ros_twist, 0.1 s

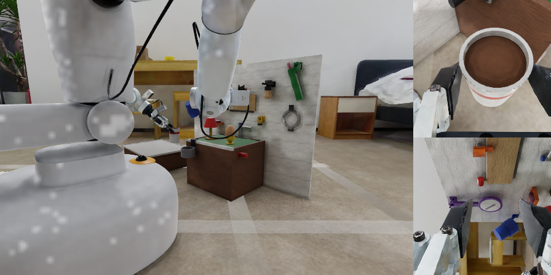R 427 -137 442, 82 57 0, 0 0 -100, 41. L 410 269 256, 57 -50 -65, -67 -74 -1, 57. Camera -212 -768 448, 62 76 -18, 77 -63 0

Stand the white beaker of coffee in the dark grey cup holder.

right_twist: {linear: {x: 0.000, y: 0.000, z: 0.000}, angular: {x: 0.00, y: 0.00, z: 0.00}}
right_gripper: {position: 0.042}
left_twist: {linear: {x: -0.057, y: -0.126, z: 0.030}, angular: {x: -0.04, y: -0.02, z: 0.06}}
left_gripper: {position: 0.040}
